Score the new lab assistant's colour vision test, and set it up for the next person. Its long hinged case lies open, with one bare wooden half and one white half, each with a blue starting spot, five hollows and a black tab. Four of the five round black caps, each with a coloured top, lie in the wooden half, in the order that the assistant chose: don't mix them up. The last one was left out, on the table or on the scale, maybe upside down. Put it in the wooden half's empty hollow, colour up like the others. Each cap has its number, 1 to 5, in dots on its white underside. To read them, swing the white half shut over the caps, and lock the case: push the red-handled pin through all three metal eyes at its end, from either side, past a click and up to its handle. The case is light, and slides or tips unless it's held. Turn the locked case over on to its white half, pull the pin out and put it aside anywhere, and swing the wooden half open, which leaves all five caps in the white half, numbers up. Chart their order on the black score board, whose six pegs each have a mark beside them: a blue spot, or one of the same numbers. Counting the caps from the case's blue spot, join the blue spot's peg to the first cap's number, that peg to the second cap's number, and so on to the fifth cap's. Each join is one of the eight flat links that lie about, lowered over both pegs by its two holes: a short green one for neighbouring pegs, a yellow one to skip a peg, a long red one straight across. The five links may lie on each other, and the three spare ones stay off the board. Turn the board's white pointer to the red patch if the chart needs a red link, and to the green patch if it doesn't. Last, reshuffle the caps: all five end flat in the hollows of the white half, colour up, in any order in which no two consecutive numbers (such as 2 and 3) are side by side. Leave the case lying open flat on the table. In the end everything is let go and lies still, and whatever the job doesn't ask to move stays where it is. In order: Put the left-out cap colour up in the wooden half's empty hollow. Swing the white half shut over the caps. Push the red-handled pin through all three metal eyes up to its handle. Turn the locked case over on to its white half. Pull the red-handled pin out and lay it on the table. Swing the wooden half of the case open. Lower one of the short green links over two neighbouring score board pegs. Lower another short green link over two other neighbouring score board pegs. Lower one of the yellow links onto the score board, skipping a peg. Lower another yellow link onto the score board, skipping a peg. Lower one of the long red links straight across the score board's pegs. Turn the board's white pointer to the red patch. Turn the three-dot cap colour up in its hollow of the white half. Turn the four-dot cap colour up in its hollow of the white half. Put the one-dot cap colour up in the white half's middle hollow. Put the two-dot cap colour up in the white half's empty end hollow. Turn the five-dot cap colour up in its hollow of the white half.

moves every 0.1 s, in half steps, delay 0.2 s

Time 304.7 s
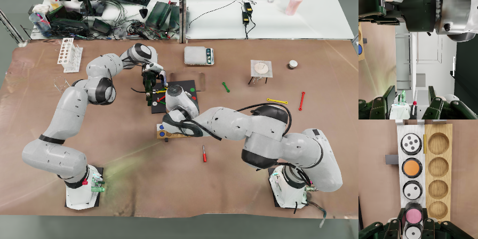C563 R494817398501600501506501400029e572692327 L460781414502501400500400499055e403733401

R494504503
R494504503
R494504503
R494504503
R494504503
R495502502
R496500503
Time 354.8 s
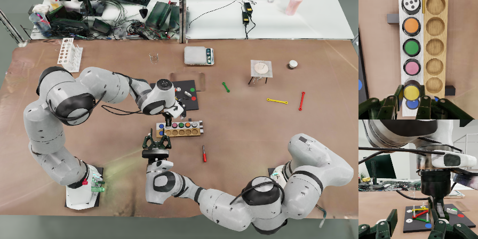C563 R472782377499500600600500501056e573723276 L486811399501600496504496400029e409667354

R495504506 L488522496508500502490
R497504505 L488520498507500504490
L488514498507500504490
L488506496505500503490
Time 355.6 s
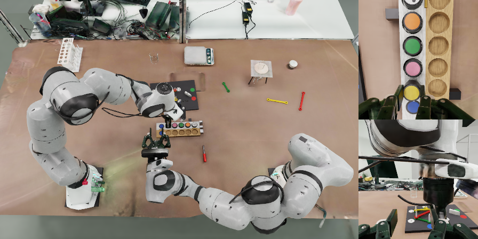C563 R471782378497500600600499503056e573723277 L486815399501600498504498400029e411668355

L491498495
L493496496
L494494499
R498498499 L496492500
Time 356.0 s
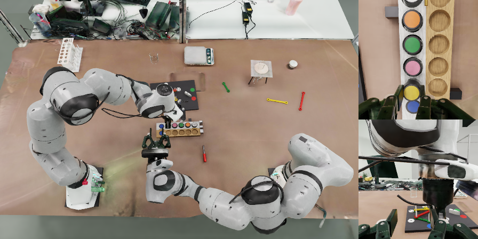C563 R471782378497500600600499503056e573724277 L485816399500600500504500400029e411668355

R498496499 L496492500
R498496499 L497492501
R499498497 L498496499
R499498497
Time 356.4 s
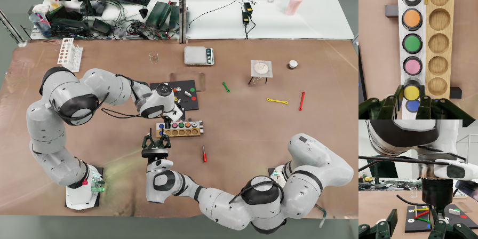C563 R471782378497500600600499503056e573724277 L485815399500600500504500400029e410668355

R499498497
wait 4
L502508501
L502514501
L503514499
L504518500
L506524501
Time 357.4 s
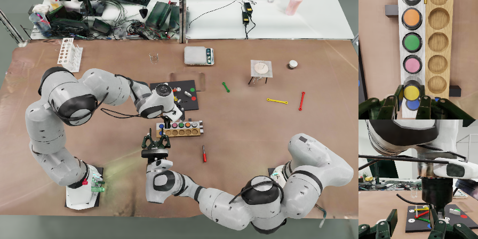C563 R471782378497500600600499503056e573724277 L484815399500600500504500400029e410668354

L508524502
L509522505
L509520505
L509516505
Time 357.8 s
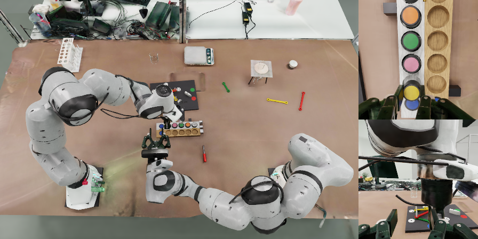C563 R471782378497500600600499503056e573724277 L484816398499600500504500400029e410668354

L511514506
L511514506
L509514505
L509510505
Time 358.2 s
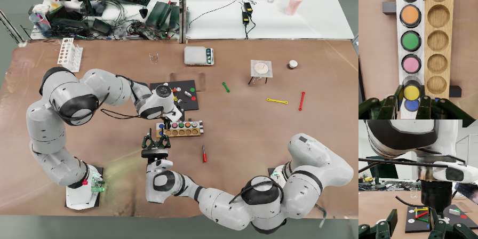C563 R471782378497500600600499503056e573724277 L484816398500600500504500400029e411668355

L507506504
L505502503
L505500503
hold
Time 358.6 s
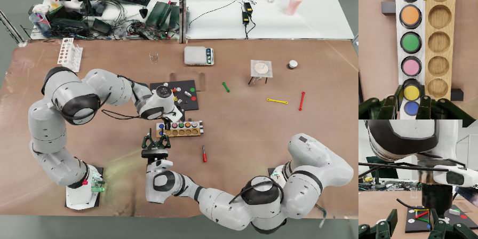C563 R471782378497499600600499503056e573724277 L484818399500600500504500400029e412669356

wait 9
L498500499
L500502500
L500504500
L500504500500500500527
L500504500500500500527
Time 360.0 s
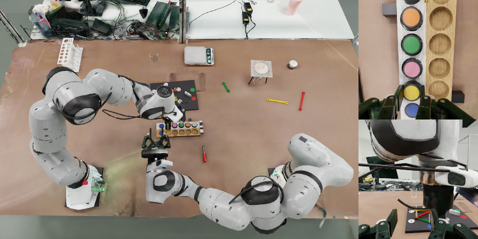C563 R471782378497499600600499503056e573724277 L485818399500600500504500400029e412670356

L500504500500500500527
L500504500500500500520
L498506499500500500507
L498506499
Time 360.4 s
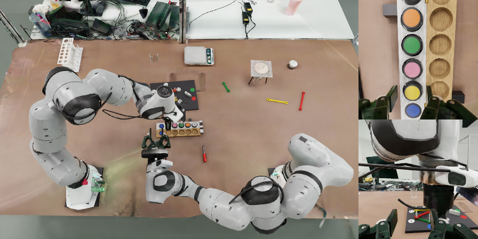C563 R471782378497499600600499503056e573724277 L485818399500600500504500400052e412670356

L498506499
L498506499
L498504499
hold
hold
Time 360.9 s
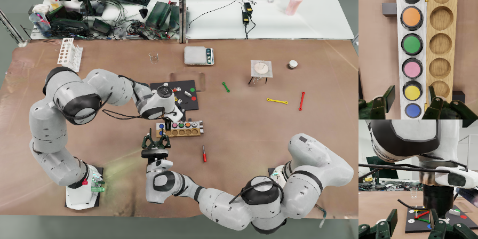C563 R471782378497499600600499503056e573724277 L485819399500600500504500400055e412670356

hold
L502486501
L502474501
L527462500
L552450500
L576454497
L591464494
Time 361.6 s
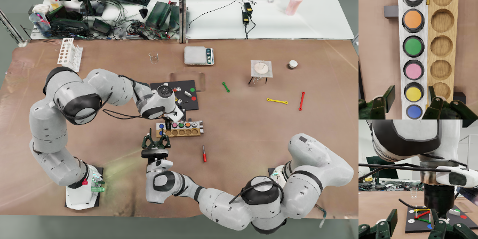C563 R471782378497499600600499503056e573724277 L487818400500600501504501400055e413670356

L590480493
L595496495
L598506499
L594510502
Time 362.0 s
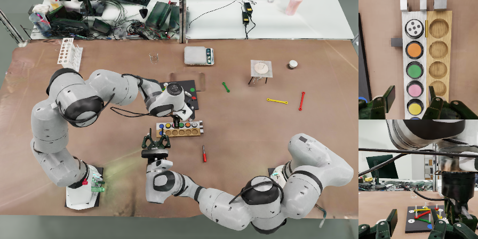C563 R471782378497499600600499503056e573724277 L498811400501600502503502400055e415671355

L594510502
L585508501
L576506501
L564502502
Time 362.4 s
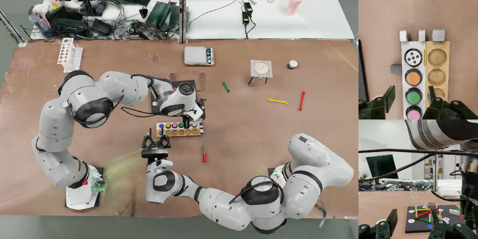C563 R471782378497499600600499503056e573724277 L511812400501600502504502400055e422677357

L546500502
L531508501
L518516500
L512520499
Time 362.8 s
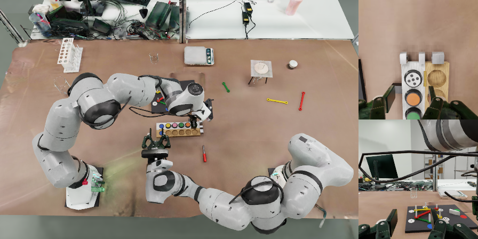C563 R471782378497499600600499503056e573724277 L520813400501600502504502400055e427682358

L510520498
L510514498
L510512498
L509512500
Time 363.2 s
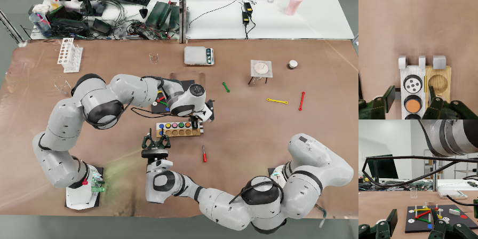C563 R471782378497499600600499503056e573724277 L521816400500600501504501400055e429684359

L509512500
L509508500
L509504500
L509500500
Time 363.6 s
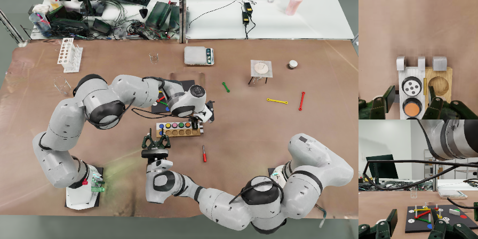C563 R471782378497499600600499503056e573724277 L521818400499600501504501400055e430685360

L509498500
L509498500
L509498500
L509498500
L506500501
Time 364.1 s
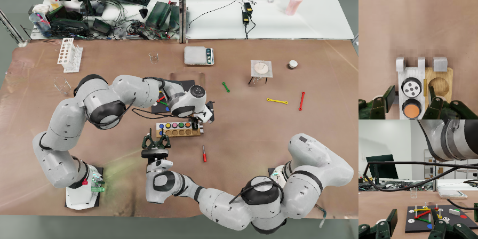C563 R471782378497499600600499503056e573724277 L521819400500600501504501400055e430686360

hold
hold
hold
hold
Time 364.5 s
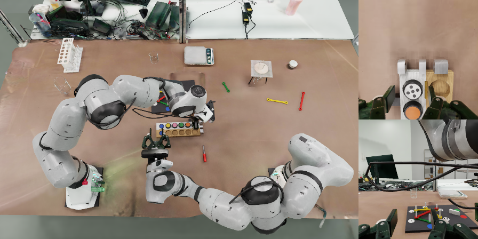C563 R471782378497499600600499503056e573724277 L522819400500600501504501400055e430686360

hold
hold
L499498497497500501460
L498498499497500501460
L498486499497500501460
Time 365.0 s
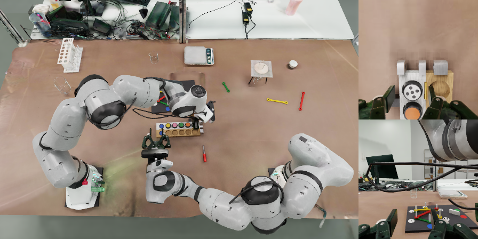C563 R471782378497499600600499503056e573724277 L523819400500600501504501400055e430686360

L496472498499500502461
L488446498493500501471
L482418495487500500471
L463416494471500499471
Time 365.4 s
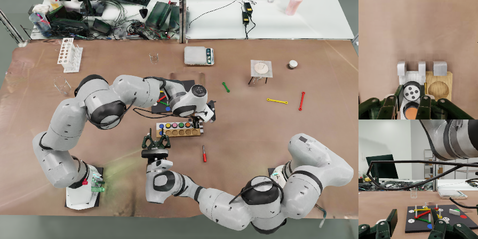C563 R471782378497499600600499503056e573724277 L523818400500600501504501400029e430686360

L446422490458502498490
L433440490450502496490
L431454489445502496490
L435460486444502495490
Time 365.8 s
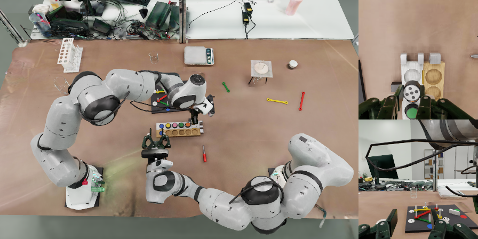C563 R471782378497499600600499503056e573724277 L519808400499599488505488401029e425683363

L442462481445504494490
L449460480443504493490
L457462480444502491490
L460466481442502490490
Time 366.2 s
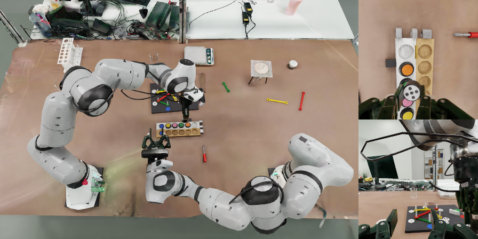C563 R471782378497499600600499503056e573724277 L507802401498593463505463407029e418682370

L463468485442500490490
L463468485442500490490
L464466488440500489490
L466464487440500489490
